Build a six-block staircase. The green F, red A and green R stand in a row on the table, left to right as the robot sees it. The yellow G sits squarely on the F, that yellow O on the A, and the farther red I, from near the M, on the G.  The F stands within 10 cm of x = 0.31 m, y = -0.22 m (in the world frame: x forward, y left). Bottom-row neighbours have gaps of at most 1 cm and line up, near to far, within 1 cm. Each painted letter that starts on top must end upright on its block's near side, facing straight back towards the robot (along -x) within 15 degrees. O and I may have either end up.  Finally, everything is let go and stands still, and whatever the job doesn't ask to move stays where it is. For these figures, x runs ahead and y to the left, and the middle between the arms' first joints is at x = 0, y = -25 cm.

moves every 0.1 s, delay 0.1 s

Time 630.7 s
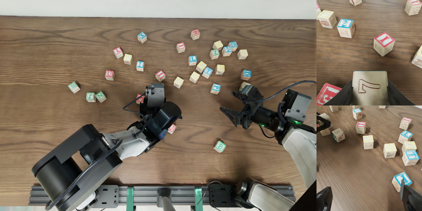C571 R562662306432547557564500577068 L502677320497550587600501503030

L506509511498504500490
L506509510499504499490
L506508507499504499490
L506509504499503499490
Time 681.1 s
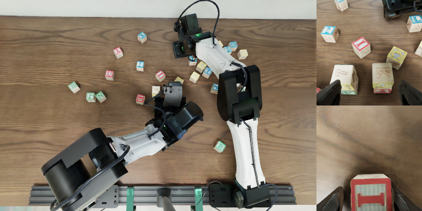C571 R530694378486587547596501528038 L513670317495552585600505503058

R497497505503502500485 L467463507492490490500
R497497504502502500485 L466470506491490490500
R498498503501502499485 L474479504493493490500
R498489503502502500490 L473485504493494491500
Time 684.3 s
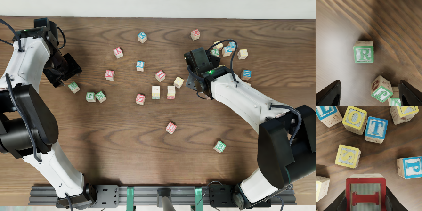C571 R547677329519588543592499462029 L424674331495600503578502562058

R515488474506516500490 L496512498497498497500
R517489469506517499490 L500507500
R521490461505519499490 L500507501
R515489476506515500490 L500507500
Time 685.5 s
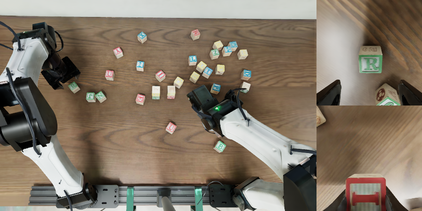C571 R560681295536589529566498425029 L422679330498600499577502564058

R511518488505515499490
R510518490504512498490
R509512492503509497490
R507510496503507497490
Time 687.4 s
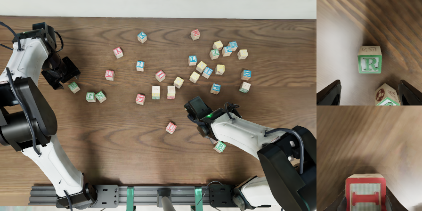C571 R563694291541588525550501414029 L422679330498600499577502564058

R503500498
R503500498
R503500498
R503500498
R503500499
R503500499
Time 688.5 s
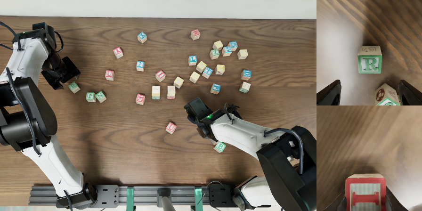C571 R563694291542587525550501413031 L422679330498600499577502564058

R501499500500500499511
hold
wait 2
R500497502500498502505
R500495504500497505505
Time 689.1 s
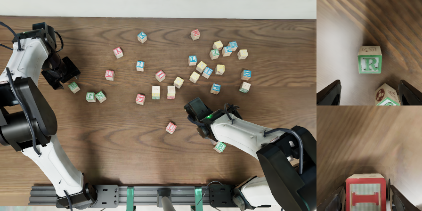C571 R563694291542587525550501413044 L422679330498600499577502564058

R500493503498492507513
R498492505497487509511
R496492505495481511519
R496493503492477511514
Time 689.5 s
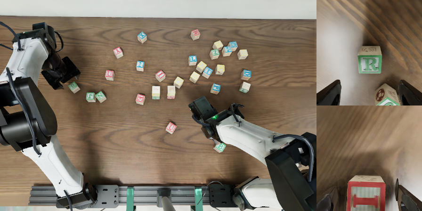C571 R564693291537589526555502416062 L422679330498600499577502564058

R494490505491474512513
R491488509491472512507
R490491508490471512505
R490492509490470512500
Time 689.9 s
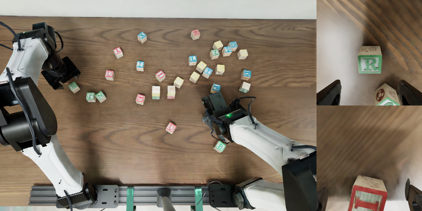C571 R565691291522595522572499431079 L422679330498600499577502564058

R489492511490471513500
R489493510489470512500
R489496509488471512500
R490497508488471511500
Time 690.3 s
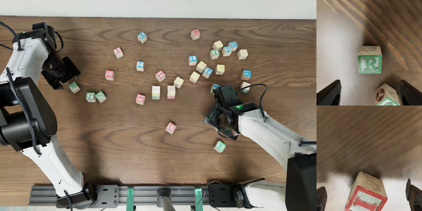C571 R565691292510599513585498448079 L422679330498600499577502564058

R491496509489471511500
R491495510489472510500
R492495511489472510500
R492495511490473509500
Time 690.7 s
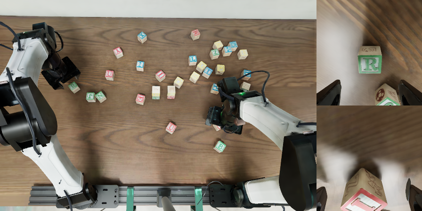C571 R564692291504600496596495472079 L422679330498600499577502564058

R493495511490473508500
R494495511490474507500
R495496512490474506500
R495496511490475506500
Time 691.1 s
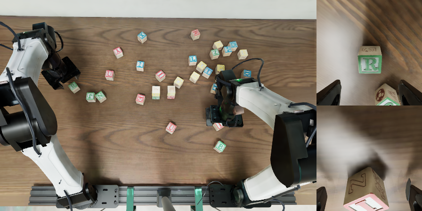C571 R564692291504598480600496497079 L422679330498600499577502564058

R495497511490475504500
R496498511489475503500
R496500510489474501491
R496502510490474500491
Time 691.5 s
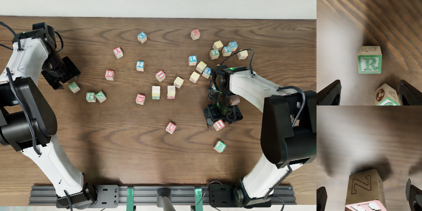C571 R564692291508594466598498520077 L422679330498600499577502564058

R497504507491475499489
R498504505491477498493
R500503504493483499494
R500503505496489500500
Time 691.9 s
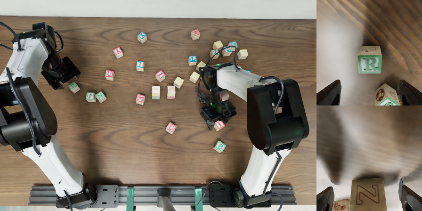C571 R563693291521588457591499542064 L422679330498600499577502564058

R499501506499494501500
R499500506500496501500
R499500506500497501500
R499500505
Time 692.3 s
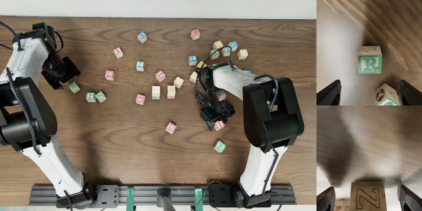C571 R563694291525587457588499547062 L422679330498600499577502564058

R498500505
R498500505
R498500505
R498500505
R498500505
R498500505
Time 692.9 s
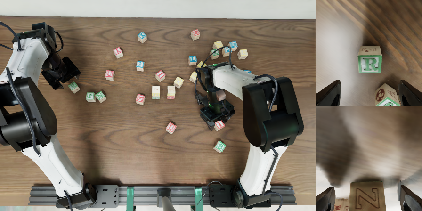C571 R564694291525586456588499548062 L422679330498600499577502564058

R498500504
R498500503
R498500502
R498500502
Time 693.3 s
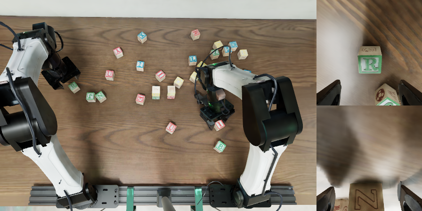C571 R563694292525586457587499549062 L422679330498600499577502564058

R498500502
R498500502
R498500501
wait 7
R499500501500500501480 L500507497499500499500
R499500501500500501480 L501513495498500499500
R499500501500500501462 L500520494497500499500
R499500500500500501471 L501527492496500498500
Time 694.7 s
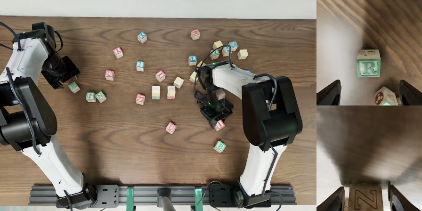C571 R563694292525587457587499549036 L421680331498600501577501564058

R500500500500500501485 L501532491496500498500
R500500500500500501485 L501534491496500498500
R499493502502501501485 L502530490496500498500
R498486504504501502490 L503526490496500498500
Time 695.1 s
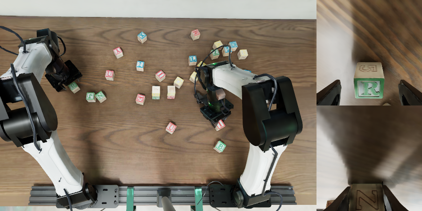C571 R563694292525587457587499550029 L420689332499600500576501565058

R495481500505503503490 L504519490496500499500
R493476495506505504490 L504515490497500499500
R486471497511507507490 L503511491497500499487
R482471497514508509490 L503508491497500499487
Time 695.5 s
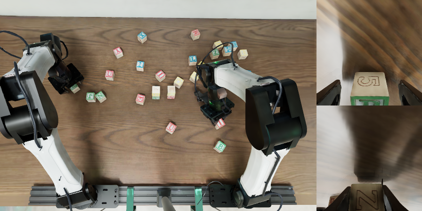C571 R562690293523589461587499549029 L421692332499600500576501565055

R476474498517509511490 L503507491497500499461
R472478498519511512490 L503507491497500499467
R469483497519512512490 L503507491497500499484
R468487496519513512490 L503506491497500499485
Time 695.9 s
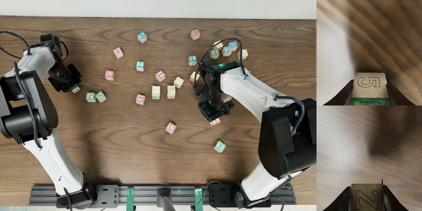C571 R554683296511597480590499544029 L421693331499600499576501565030

R469491496518513510490 L501493497500500500485
R472493496517513509490 L500478502503500501490
R481495495512511507490 L499476504504500501490
R482494495513512507490 L500470494503502501490
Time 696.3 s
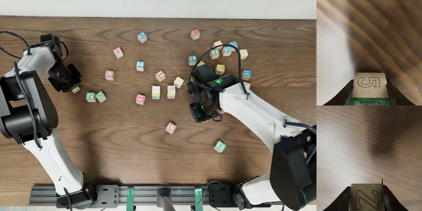C571 R543681298500600503593499537029 L421693331499600499576501565030

R478493497516513507490 L500463485502503500490
R476489497518513507490 L499459474503505501490
R479488498518514507490 L497463465503507501490
R489491499514513504490 L498471467502507501490
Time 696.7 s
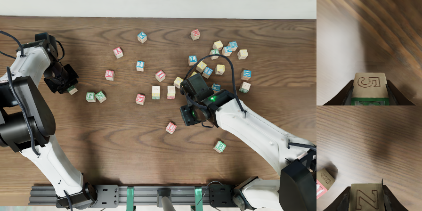C571 R533679299491597522595502532029 L420685326499600499578501563030

R491491499514513503490 L497482465502508501490
R490490501515513504490 L497491460502509501490
R491490501515512504490 L497494462502509501490
R491490502516513503490 L497501466502509501490
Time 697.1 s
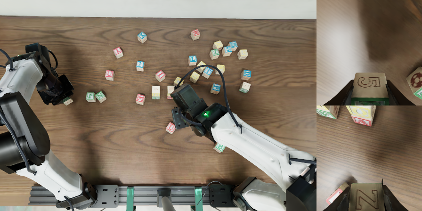C571 R525676299487591538597503526029 L419682313499600499581502559030

R489490502518514503490 L498508468502509501490
R494492502515513502490 L499509472501508501490
R495493504516514501490 L500515478500507500490
R492494506519515501490 L501521484499506500490
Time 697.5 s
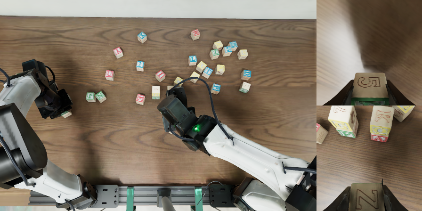C571 R517673300486583554598503520029 L418687303499600499585501553030

R487494505522516500490 L501518487499504499490
R489495505523517499490 L502514490498503499490
R490490512523517500490 L502508494
R490484518523516502490 L503505495
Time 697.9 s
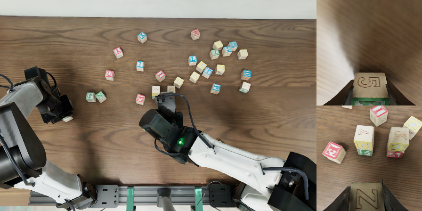C571 R507671301489569572599503513029 L417692301499600499586501550030

R496483518518514502490 L503502495
R498484519515511501490 L503502495499501500515
R500488520513509500490 L503502495499501500515
R501495517509507499490 L501498499499501499516
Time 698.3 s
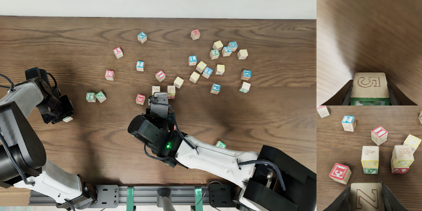C571 R503669306495556583600503504029 L418693301499600499587501550037

R505499513505505497490 L500494503499501499507
R506498510503504497490 L499493504
R505495508503503499490 L499491505496501497511
R505493507503503500490 L500491503492501495510
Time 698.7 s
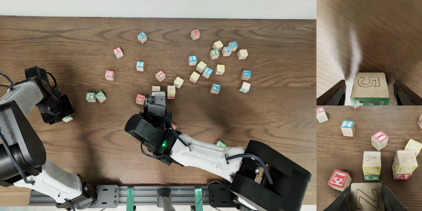C571 R502670308497553585600501503029 L418692301500600497587502550051

R505493507503503500490 L499493504489501492511
R506494506503503500490 L499493505487501491507
R506494506503504500490 L499496505485500489500
R507495506502504500490 L499498506483501488500
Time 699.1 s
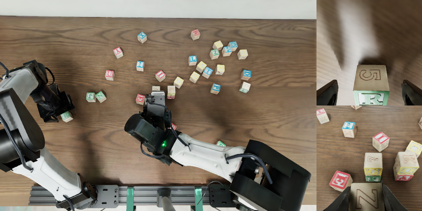C571 R501670308497553585600501503029 L418690300509597479587502550064

R507495506502504500490 L499502506484501489500
R506495506502504500490 L499504506487501490500
R506495506502503500490 L500504504491500493500
R506495506502503499490 L500505502494500495500
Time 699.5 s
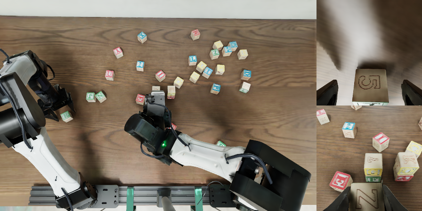C571 R501670308497552585600501503029 L417692301520589460587503549064

R507495505502504499490 L501503501497500497500
R507495505502504500490
R507495506502504500490 L501498501
R506495506502503500490 L501497501
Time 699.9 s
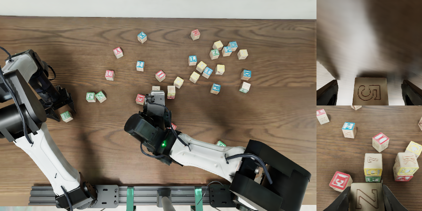C571 R501670308497553585600501503029 L417693301522587456587502549064

R506495506502503500490 L501498501
R507496506502504500490 L501498500
R507496505502504500490 L501498500
R506495505502503500490
R506495506502503500490 L501498500
R506496506502504500490 L501498500
R507496505502504500490
R506495506502504500490
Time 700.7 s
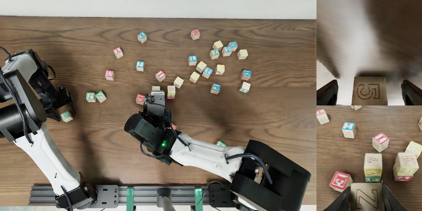C571 R501670308497553585600501503029 L418693301523587456587502549064

R507495505502503500490
R506495506502503500490
R507496505502504500490
R507495505502504500490
R507495505502504500490
R507495505502503500490
R507495505502503500490
R507495505502503500490
R507495505502504500490
R507495505502504500490
R507495505502504500490
R507495505502503500490
R507495506502503500490
R507495505502504500490
R508495510502504500490
R508495515502505500490
R509494524502505500490
R508493531502505500490
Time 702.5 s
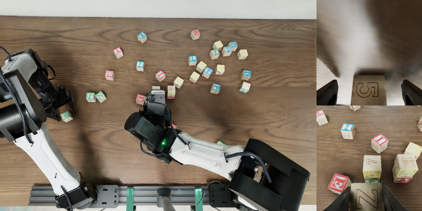C571 R502670310498552585600501502029 L418693301523587456587501549064

R506494534502504500490
R504497531
R504499524
R504502519
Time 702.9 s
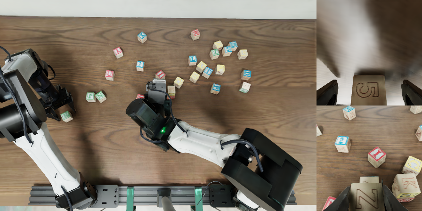C571 R503669320501551586600501498029 L418693301523587456587501549064

R503503517
R503504515
R504503512
R504503510
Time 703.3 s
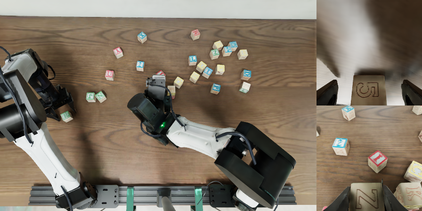C571 R503671323501551586600500499029 L418693301523587456587501549064

R504503508
R504505507
R505504506
R505503506
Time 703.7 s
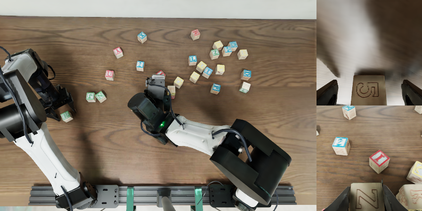C571 R502673324500551586600501499029 L418693301523587456587501549064

R505502506
R505501506
R505499506
R505498506
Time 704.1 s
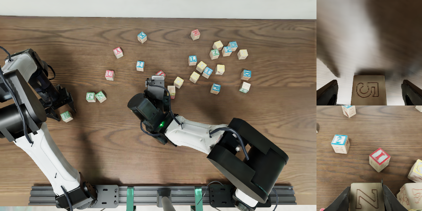C571 R502674324500551586600500500029 L418693301523587456587501549064

R505497506
R505497506
R505497506
R505497506
R505497506
R504497505
R502498504
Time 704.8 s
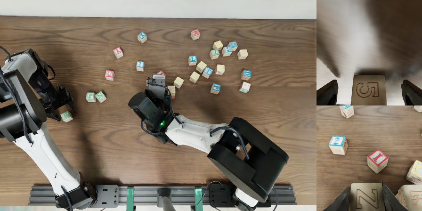C571 R503674325501551586600500498029 L418693301523587456587501549064

R500498502
hold
hold
hold
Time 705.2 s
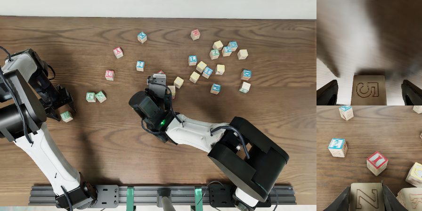C571 R503673326501551586600501498029 L418693301523587456587501549064

hold
R500500500500500500525 L500500500500500500477
R501500500500500500525 L499500500500500500477
R501500500500500500517 L500500500500500500488
hold
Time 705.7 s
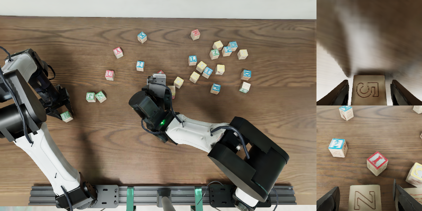C571 R503673326501551586600501498053 L418693301523587456587501549042

hold
hold
L500500500500500500472
L500500500500500500472
L500500500500500500485
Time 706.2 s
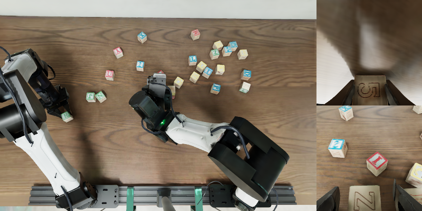C571 R503673326501551586600501498053 L418693301523587456587501549030

L500500500500500500485
L500500500500500500485
R499491495501501501500
R497482491503501502500
R498474485504501502500 L499491502502501501490
R499467481506501503500 L499482504504501502490
R507467476506500502506 L502474501505503503490
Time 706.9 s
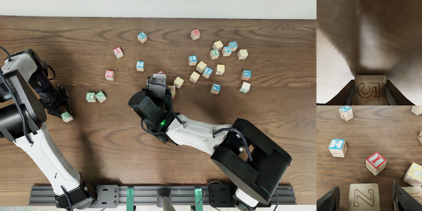C571 R503671324501550587600501498053 L418692301523587456587501549030

R518474473505500500506 L506466499507505505490
R532484476502500499505 L508457501511506508490
R539489479501499500500 L510454500514507509490
R535493484 L509461501512507508490
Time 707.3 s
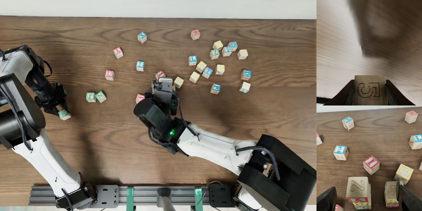C571 R508663317499546589600503499060 L419684301520590462588501548030

R536497487499497500500 L508464501513507508490
R538501487498496499500 L509466500513507508490
R542503485498494499500 L511463499515508509490
R526502488498495499500 L508472499511506507490
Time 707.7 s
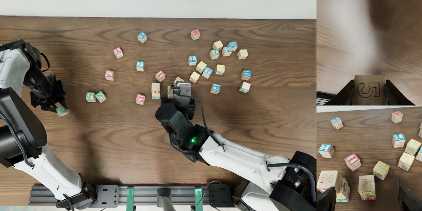C571 R521661314498546589600504500060 L421672302512596473590500543030

R525504487497494498500 L508473499511506507490
R529506486496494497500 L509474498511506507490
R540508483496494497500 L512469499514507508490
R526506486497494498500 L510473500512506507490
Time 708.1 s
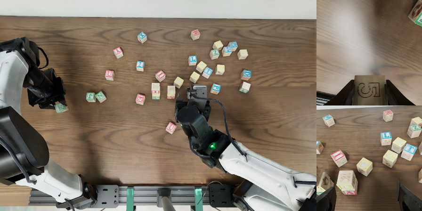C571 R534661311496548588600503503060 L424662302505599487592500539030

R525508485497493497505 L515478501512506507490
R529509484496493497505 L520483502513506507490
R536509482496493497500 L525481502515505508490
R534507483497492498500 L532482503517504507490
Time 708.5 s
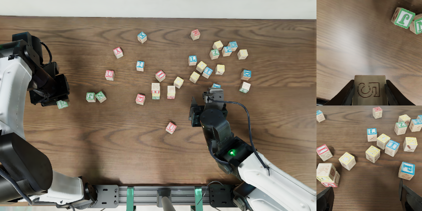C571 R544661308495549587600502504065 L429657304500600499594500533030

R531508483496491498500 L537487503517504507490
R526509484496490498500 L538493502515503506490
R520509485496489499500 L538496502514502505490
R517510485496489499500 L538497502515501505490
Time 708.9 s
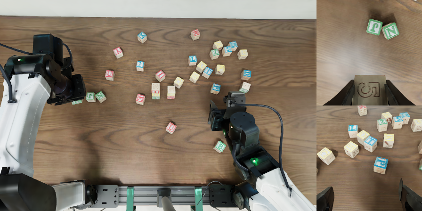C571 R559661304496550586600500505065 L442653307496598518597500525030

R516510485496489499500 L539497502515501505490
R514508486497489499500 L539497502515500505490
R512506488498489499500 L538497503516499504490
R511505489498489499500 L537498503516499504490
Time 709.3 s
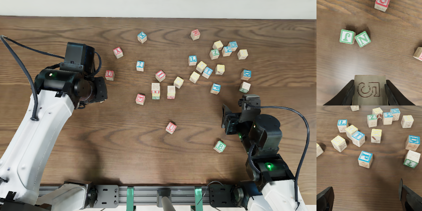C571 R569661301494553585600499507065 L457653309494594534598499519030

R511506489497489499500 L536499503514499504490
R510504490498489500500 L535501503513499504490
R510499493500489500500 L534503504513498505490
R502495496501489500500 L520504502509497504490
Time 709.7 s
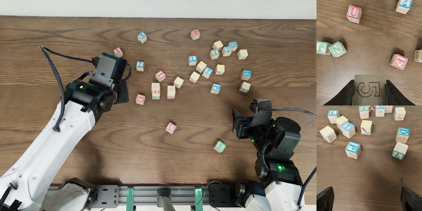C571 R577663298493556583600499509065 L472653312495588548599498513030

R500494497502489500505 L520504502509497504490
R502495496501491500505 L525503504511498504490
R507497495500492500500 L535502505513500504490
R502495497501492500500 L521504502509498504490
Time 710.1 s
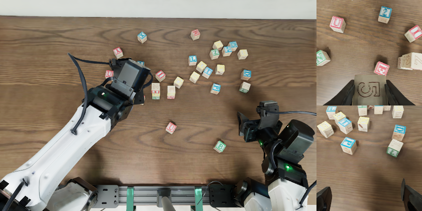C571 R582664296490557582599498513069 L483652314495582557599498511030

R498495499502492500500 L520502503509498503490
R496497499502493501500 L525498506511498502490
R499499499501495501500 L535496507512500502490
R498499499501496501500 L526494505510499502490
